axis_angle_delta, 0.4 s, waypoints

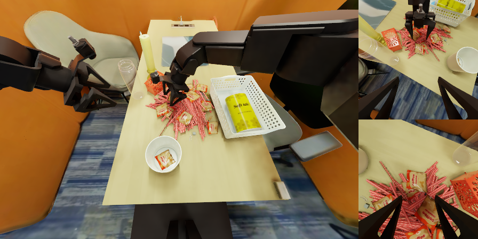R 548 56 69, -19 40 -90, 91 41 -1, 68. L 464 226 187, 29 -55 -79, -88 -47 1, 82. Base. Camera 221 24 443, 51 -2 -86, -2 -100 1

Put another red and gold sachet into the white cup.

right position: -1.6 2.6 -1.2; rotation: 0.65 0.40 -0.65 0.9; gripper: 6.9
left position: 0.0 0.0 0.0
base: 0.0 0.0 0.0
